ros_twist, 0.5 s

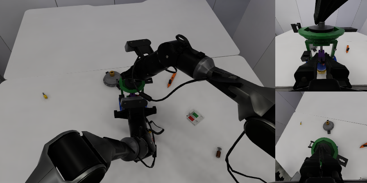R 448 20 194, 39 47 -79, 44 -85 -29, 0. L 425 17 98, 97 3 -25, 3 -100 -1, 18. Camera 14 44 688, 60 -6 -80, -10 -99 0

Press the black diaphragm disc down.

right_twist: {linear: {x: 0.000, y: 0.000, z: 0.000}, angular: {x: 0.00, y: 0.00, z: 0.00}}
right_gripper: {position: 0.000}
left_twist: {linear: {x: 0.012, y: -0.001, z: 0.000}, angular: {x: 0.00, y: 0.00, z: 0.00}}
left_gripper: {position: 0.000}
